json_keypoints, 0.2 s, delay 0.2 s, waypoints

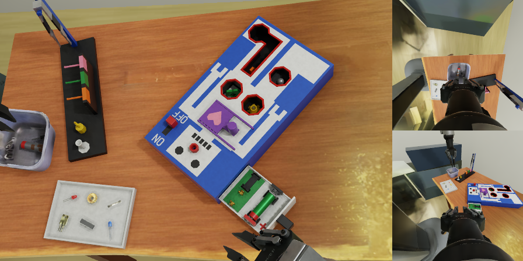R 283 -90 94, 38 62 -69, 84 -53 -2, 19. L 462 290 91, 1 -17 -99, 100 1 1, 16. Camera 152 -199 850, 36 21 -91, 8 -98 -19
{"right": {"points": [238.2, -164.7, 176.4, 267.0, -79.5, 94.6, 299.6, -100.1, 93.7]}, "left": {"points": [460.4, 310.5, 208.8, 479.9, 290.4, 90.7, 443.7, 290.1, 90.4]}}

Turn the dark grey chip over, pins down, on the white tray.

{"right": {"points": [236.6, -134.9, 173.0, 265.9, -52.1, 89.1, 297.3, -72.6, 88.3]}, "left": {"points": [467.1, 301.3, 222.8, 492.1, 285.8, 105.0, 455.8, 282.9, 103.4]}}
